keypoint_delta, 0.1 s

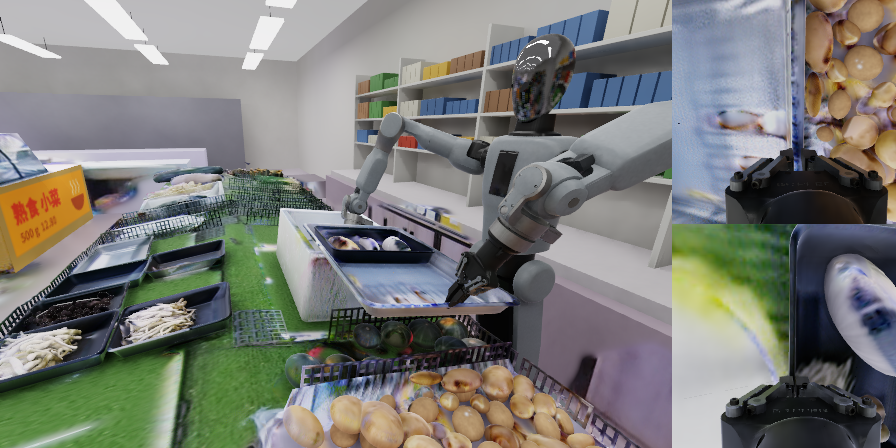R 34 584 1228, -19 89 -42, 33 -34 -88, 3. L 245 362 602, -40 89 23, 19 33 -92, 10. Camera 593, 0 29 96, 100 0 0

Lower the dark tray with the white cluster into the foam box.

R499500499494507519508492482 L500500500498497509502503491
